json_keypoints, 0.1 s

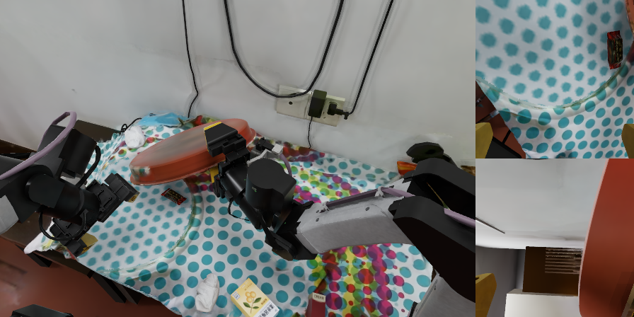R 329 50 228, 84 55 3, 4 -1 -100, 90. L 215 249 144, 34 -13 -93, 70 -63 34, 94. Camera -97 -6 674, 66 1 -75, 1 -100 0
{"right": {"points": [229.1, -16.0, 224.4, 327.0, 50.4, 283.0, 331.7, 49.4, 173.2]}, "left": {"points": [174.6, 264.0, 256.0, 254.5, 212.4, 163.2, 175.3, 284.8, 124.7]}}

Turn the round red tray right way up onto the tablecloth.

{"right": {"points": [218.0, 5.1, 274.0, 315.2, 58.1, 345.9, 329.5, 65.4, 237.3]}, "left": {"points": [166.6, 266.7, 239.1, 241.2, 212.7, 143.4, 163.5, 288.1, 108.0]}}
